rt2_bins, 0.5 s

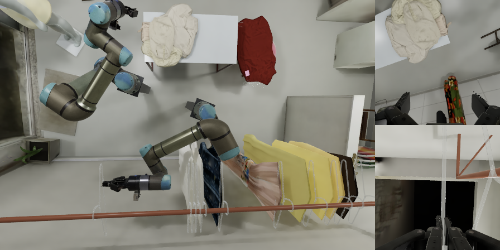R -504 138 961, -35 94 -1, -1 0 100, 6. L 374 355 785, 51 -2 -86, 3 100 -1, 88. Camera 4 -11 1910, -10 -14 -99, 35 -93 9

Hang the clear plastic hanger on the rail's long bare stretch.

0 127 127 128 127 129 128 168 128 128 128 128 128 128 0
